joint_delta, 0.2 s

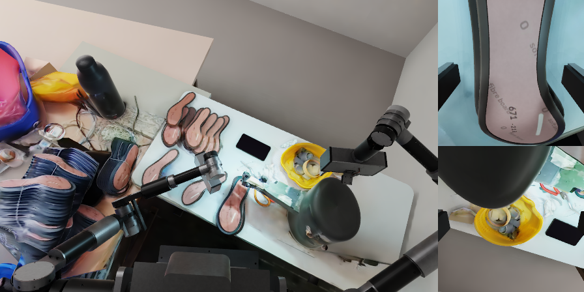R joints -158 -38 2 103 -72 106 -123, 391 -395 426, 1 0 -100, 4 100 0, 82. L joints -123 -105 154 -75 -24 106 -8, 448 31 52, -4 8 -100, -86 -50 -1, 64. Camera 67 -25 1356, 39 1 -92, 6 -100 2

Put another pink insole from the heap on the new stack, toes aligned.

L516501496506518490510499
